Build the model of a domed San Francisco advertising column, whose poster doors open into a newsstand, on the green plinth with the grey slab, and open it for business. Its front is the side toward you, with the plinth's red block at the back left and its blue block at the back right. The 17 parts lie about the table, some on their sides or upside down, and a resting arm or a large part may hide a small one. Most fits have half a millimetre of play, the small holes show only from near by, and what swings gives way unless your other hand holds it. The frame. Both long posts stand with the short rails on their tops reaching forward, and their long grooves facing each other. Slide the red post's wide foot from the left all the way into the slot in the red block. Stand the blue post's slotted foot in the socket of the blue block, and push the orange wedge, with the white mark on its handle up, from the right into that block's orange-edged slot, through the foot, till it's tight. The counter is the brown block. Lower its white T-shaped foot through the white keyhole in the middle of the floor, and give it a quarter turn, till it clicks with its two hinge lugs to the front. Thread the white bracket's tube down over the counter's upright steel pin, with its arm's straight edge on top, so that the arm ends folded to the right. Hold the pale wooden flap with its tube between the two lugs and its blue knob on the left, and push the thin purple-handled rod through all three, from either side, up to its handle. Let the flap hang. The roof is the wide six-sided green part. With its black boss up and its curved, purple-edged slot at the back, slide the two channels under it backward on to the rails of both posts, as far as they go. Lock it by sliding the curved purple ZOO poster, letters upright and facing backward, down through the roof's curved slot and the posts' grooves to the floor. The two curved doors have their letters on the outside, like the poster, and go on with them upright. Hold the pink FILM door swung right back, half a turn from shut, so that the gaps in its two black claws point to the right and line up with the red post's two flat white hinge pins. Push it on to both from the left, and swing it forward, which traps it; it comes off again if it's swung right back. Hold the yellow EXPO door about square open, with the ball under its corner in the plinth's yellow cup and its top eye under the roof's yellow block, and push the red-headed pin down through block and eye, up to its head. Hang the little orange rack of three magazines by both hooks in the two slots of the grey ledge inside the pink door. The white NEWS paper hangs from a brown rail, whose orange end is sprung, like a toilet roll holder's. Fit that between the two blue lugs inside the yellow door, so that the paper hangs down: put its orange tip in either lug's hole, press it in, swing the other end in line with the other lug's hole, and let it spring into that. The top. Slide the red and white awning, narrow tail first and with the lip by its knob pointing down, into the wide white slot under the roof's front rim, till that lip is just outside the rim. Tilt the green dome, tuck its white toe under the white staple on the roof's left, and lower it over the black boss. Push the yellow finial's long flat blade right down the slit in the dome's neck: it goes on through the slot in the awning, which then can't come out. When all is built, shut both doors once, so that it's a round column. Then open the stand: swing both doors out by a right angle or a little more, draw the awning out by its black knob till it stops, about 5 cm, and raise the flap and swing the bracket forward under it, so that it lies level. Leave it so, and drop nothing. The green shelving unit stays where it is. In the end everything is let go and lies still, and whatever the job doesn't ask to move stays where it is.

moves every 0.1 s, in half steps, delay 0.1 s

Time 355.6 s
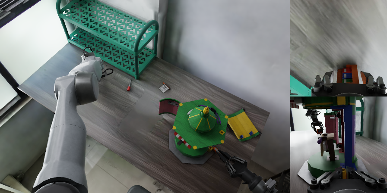C559 R578753330438517577578502562012e614684202 L423767446476588542410496457052e447646343

L498498500500500500460
L498498502500500500460
L500500500500500500460
L498498500500500500460
hold
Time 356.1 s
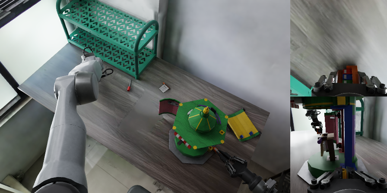C559 R578753330438517577578502562012e615683202 L423767446476588541410496457044e446644343

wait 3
R500462498490494489500 L503454493502500498490
R500426498480490477500 L506410485501500496490
R509402505486490476500 L517418465500504490490
R510416500489492480500 L525456439500510486490
R506436497487492482500 L522476422498510486490
R504452499492496487500 L514484447496506490490
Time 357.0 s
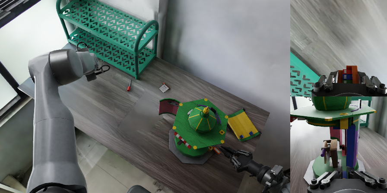C559 R577737330438540567574501568012e624670198 L426751437485588544408503462044e436619343

R502452502492496487500 L521480452498506490490
R502450498487494484500 L520470446500508488490
R503430504487492482500 L520468434500510486490
R503450504492494489500 L515480453500506490490
R501452504494494489500e508484511 L519480452500506490490
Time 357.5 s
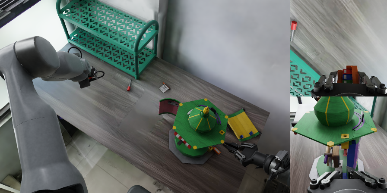C559 R577724330440553560570499571012e628662200 L430744425496589545406512468044e425606337

R504452497487494484500e509480517 L524472446500510488490
R499428506489494484500 L526470435499510484490
R498446511494494489500 L517480457500506490490
R497450509494494489500 L526486459500508488490
R500450500488494486500 L543484453501512482490
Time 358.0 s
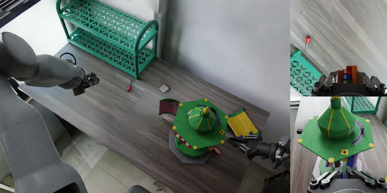C559 R578715330444565551567499574012e630657205 L435739414508589545406521475044e417599331

R497432505487492482500 L545484442501512480490e452488465
R497452509494494489500 L528492461500508488490e468494477
R489448518494494489500e507450545 L535496468499508484490
R488448514485494484500e509414565 L551494463501512480490
R484426525487490482500 L553500455498512478490
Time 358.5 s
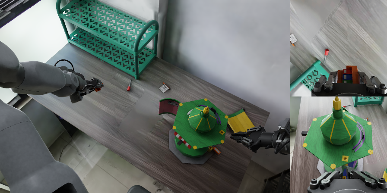C559 R576702331451578539564501577012e631644217 L447735403529585544409538486044e409597325

R476442540492494485500 L554500457498512478490
R468460554496496486500e482382580 L554500459500512478490
R462470555496496488500 L556500457500512478490
R475482534497496494500 L532500475500506488490
R472490537 L533500476498506486490
